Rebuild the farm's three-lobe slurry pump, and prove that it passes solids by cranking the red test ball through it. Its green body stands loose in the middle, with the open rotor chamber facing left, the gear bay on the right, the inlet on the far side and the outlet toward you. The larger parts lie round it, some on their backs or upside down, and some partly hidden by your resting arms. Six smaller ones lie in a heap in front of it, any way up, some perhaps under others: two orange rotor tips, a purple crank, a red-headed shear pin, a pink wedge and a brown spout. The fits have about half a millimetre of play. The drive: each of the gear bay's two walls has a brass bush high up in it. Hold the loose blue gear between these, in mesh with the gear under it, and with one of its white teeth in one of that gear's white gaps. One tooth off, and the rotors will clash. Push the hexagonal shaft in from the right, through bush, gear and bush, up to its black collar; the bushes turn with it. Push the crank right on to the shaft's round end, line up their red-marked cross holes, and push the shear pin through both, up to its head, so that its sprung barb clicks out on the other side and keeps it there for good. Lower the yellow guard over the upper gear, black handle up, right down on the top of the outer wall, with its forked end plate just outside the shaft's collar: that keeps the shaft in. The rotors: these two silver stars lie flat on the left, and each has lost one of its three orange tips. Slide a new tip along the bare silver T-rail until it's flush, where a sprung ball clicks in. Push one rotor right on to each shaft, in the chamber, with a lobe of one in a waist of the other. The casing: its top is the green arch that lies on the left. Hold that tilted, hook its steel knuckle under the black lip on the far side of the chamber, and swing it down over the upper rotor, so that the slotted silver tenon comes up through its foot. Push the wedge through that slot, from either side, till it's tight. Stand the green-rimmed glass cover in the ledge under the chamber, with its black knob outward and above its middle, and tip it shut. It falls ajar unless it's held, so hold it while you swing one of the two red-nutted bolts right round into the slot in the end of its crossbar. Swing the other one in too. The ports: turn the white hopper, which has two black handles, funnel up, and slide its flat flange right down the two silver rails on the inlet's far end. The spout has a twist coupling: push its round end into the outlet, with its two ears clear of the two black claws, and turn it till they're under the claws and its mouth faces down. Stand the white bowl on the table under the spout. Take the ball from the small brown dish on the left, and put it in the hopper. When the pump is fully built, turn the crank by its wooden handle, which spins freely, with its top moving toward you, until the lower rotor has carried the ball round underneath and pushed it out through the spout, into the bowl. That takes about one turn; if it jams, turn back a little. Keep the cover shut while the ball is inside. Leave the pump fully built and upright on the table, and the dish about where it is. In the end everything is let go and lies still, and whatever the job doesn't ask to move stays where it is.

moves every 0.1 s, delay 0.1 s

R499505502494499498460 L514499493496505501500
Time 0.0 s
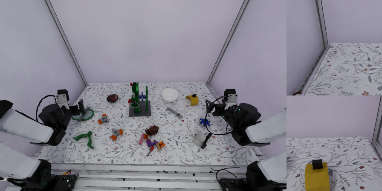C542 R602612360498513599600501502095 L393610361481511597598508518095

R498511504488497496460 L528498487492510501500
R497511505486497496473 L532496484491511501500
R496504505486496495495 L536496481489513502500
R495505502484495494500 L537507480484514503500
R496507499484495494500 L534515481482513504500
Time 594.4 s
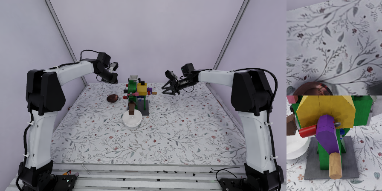C542 R527609381409540502503501600044 L450607409529579554592492462016

L536456497511529493500
L538466496511529494500
L539477495511530494500
L539485493511529495500
L539485493512529495500
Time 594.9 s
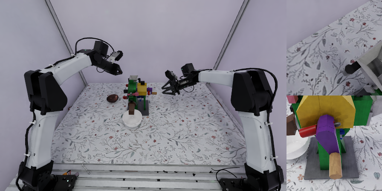C542 R527609381409540502503501600044 L462593410551568552575493435017

L540489495513526494500
L541490497514523494500
L533494497511517495500
L528501499508512496500
L522505500505507496500
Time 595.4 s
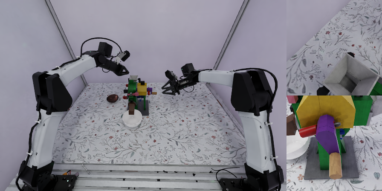C542 R527609381409540502503501600044 L473592408565562545558498419017

L516506501504505497500
L513509501503503497500
L512512501502503497500
L510513500501503498500
L509509500501502498500
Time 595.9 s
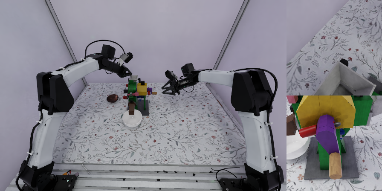C542 R527609381409540502503501600044 L476595408566560545557499418017

L508509500502502498500
L507511500501502498500
L505513500
L505507500502501498500
L504505501502501497500
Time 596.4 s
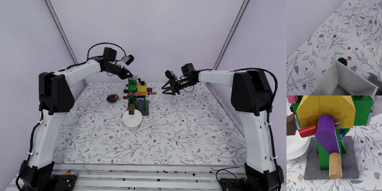C542 R527609381409540502503501600044 L477598409566560545556499417017

L504503500501501498500
L504498499502501498500
L503498499
L503498499
L503497498
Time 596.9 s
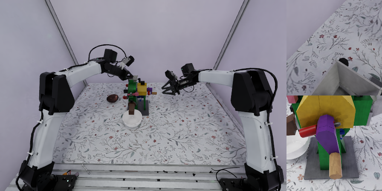C542 R527609381409540502503501600044 L478600409567559545556500417017

L502498497
L501497497
L500497496
L499497496
L499497496
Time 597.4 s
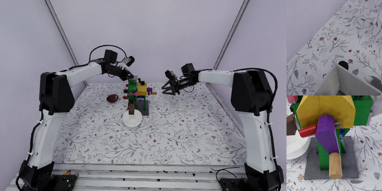C542 R527609381409540502503501600044 L479600409568558546555501417017

L499497497
L499497497
L499498497
L499497497
L499498498
L500497500
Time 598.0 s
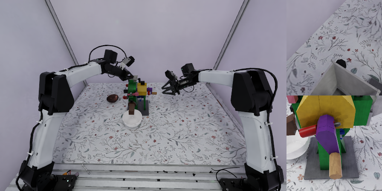C542 R527609381409540502503501600044 L479600409568558545555500417017

L500498501
L500497501
L500498501
L500498502501500499518
L500499502501500500518
L500500503501500500513
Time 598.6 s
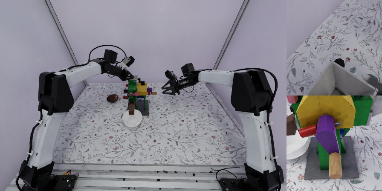C542 R527609381409540502503501600044 L479600408568558544555499416033

L499500503
L499500503
L499500503
L499500503
L499500503
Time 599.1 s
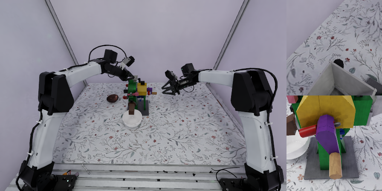C542 R527609381409540502503501600044 L479600408568558544555499416033

L499500503
L500500503
L500500502
L500500502
L500500503
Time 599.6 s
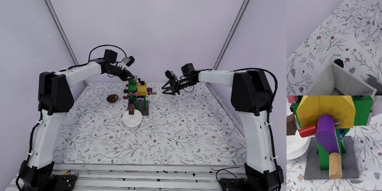C542 R527609381409540502503501600044 L479600408568558544555499416033

L500500503
L500500502
L500502502
L500504501
L500504501
R493503501 L494493497
R485506501 L487482493
R478509502 L481471488
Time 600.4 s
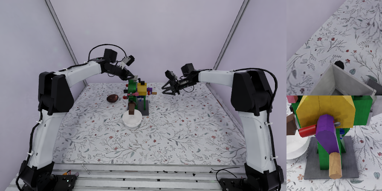C542 R527610381409541503503500600044 L479599408568558544555499416033

R472509501 L476459484
R472507500 L467458476503504496500
R475504501 L462463470505508493500
R481501503 L463484464506513489500
R484500504 L469498468508517486500
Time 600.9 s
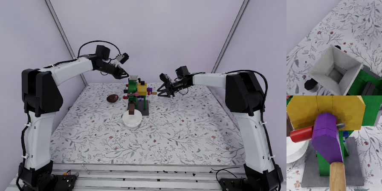C542 R519615381409541501502501600044 L469593401569559542554497416033

R486499503 L479506473508518486500
R486500502 L483508473510520485500
R485500501 L483506471511521484500
R485500500 L484499470512520484500
R488499500 L481496469513520483500
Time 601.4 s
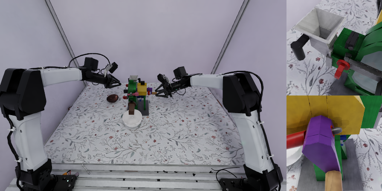C542 R516616382409541502503501600044 L458603392582549531540491409033

R490498500 L481495469513520484500
R493497500 L482497468512520484500
R494497500 L488493474510516487500
R494497500 L491495476508514488500
R494497500 L493499476506513490500
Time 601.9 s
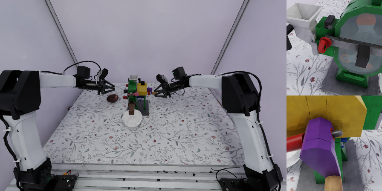C542 R515616382409541502503501600044 L450606385592534521524496403033

R494497500 L491503476504512490500
R495498499 L489506478502510491500
R497499500 L490510479499509492500
L492512479497508493500
L493514480496508493500
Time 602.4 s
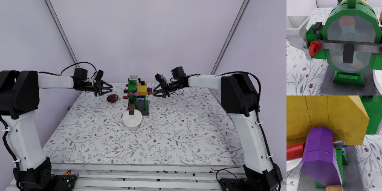C542 R513615381409540502503500600044 L448605381595527516515504401033

L493515481495507493500
L492515482494507493500
L493512484494506493500
L495508486494505494500
L497503490495504494500
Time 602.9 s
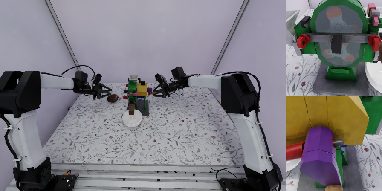C542 R513615382409541502503500600044 L446609378596525510510504401033

L498500492496503494500
L498499493496502494500
L497500493496502494500
L498501494496502495500
L498503495496501496500
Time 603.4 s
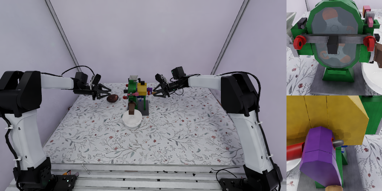C542 R513615382409541502503500600044 L446608377597522508508503400033

L500504495496501498500
L500502497
L500502497
L500502499
hold
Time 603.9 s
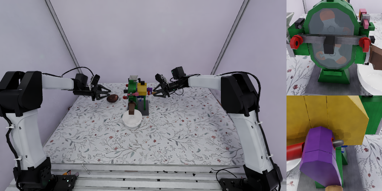C542 R513615382409541502503500600044 L445609376598519506507499400033

hold
hold
R501500500500500500495
R501500500500500500495
R501500500500500500492
R500500499500500500492
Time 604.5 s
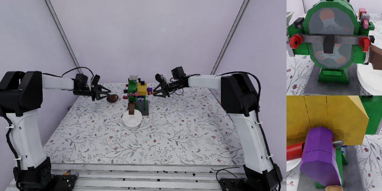C542 R513615382409541502503500600039 L445609376598519506507499400033

R500500499500500500492
R500500499500500500492
R501500499500500500492
R500501499500500500492
R500500499500500500492
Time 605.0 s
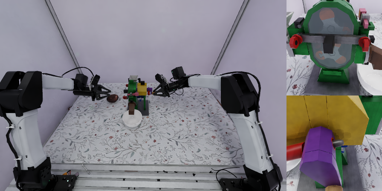C542 R513615382409541502503500600023 L445609376598519506507499400033

R500500499500500500492
R501500500500500500492
R501501500500500500492
R500501499500500500495
R500500499500500500495
